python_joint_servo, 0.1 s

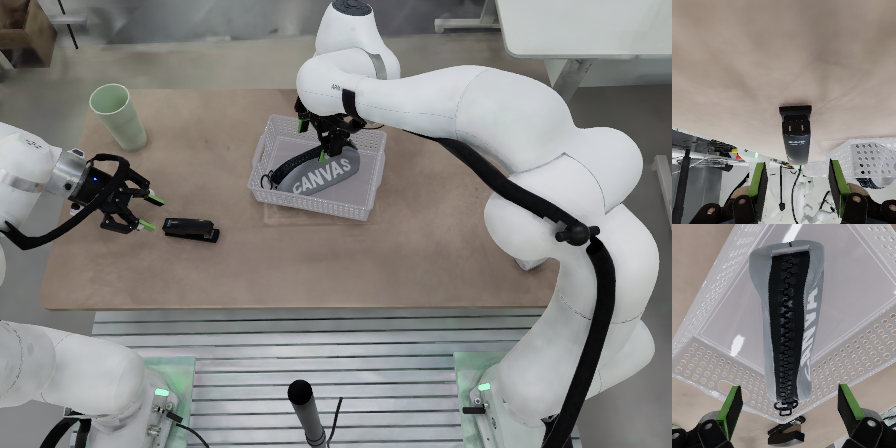R joints 22 19 15 -99 13 119 91, 492 20 126, -13 22 -97, -86 -52 0, 84. L joints -13 -11 31 -149 -39 110 -37, 355 360 70, -13 -74 -66, 99 -17 -1, 55. Camera -173 -26 1063, 45 0 -89, -1 -100 0
right.servo_j([0.392, 0.338, 0.253, -1.732, 0.224, 2.078, 1.588])
right.gripper.move(0.084)
left.servo_j([-0.220, -0.184, 0.548, -2.595, -0.681, 1.916, -0.650])
left.gripper.move(0.055)

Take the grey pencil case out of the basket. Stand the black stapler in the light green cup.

right.servo_j([0.395, 0.348, 0.250, -1.751, 0.226, 2.110, 1.592])
left.servo_j([-0.232, -0.158, 0.549, -2.606, -0.709, 1.941, -0.622])
